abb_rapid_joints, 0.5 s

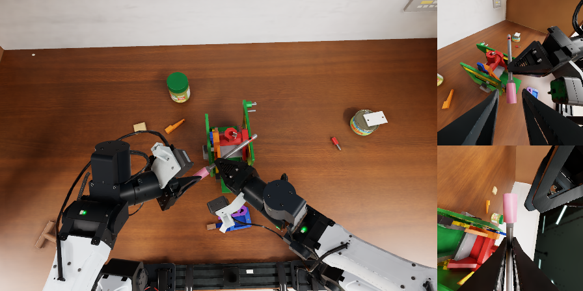R joints 49 69 22 33 4 -98, 254 26 184, 69 69 -24, 6 27 96, 10. L joints -9 54 39 -31 45 29, 229 90 203, 36 -78 -51, -87 -48 12, 35. Camera 67 31 785, 36 0 -93, -2 -100 -1
T_ROB_R: MoveAbsJ [49.0,68.8,22.0,32.9,3.7,-98.4], vmax, fine, tool0;
T_ROB_R: g_MoveTo 9.7;
T_ROB_L: MoveAbsJ [-9.1,54.2,39.0,-31.4,45.3,29.3], vmax, fine, tool0;
T_ROB_L: g_MoveTo 35.4;

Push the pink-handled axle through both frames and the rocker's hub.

T_ROB_R: g_MoveTo 0.0;
T_ROB_L: MoveAbsJ [-13.1,57.3,35.4,-24.8,42.3,24.5], vmax, fine, tool0;
T_ROB_L: g_MoveTo 36.2;
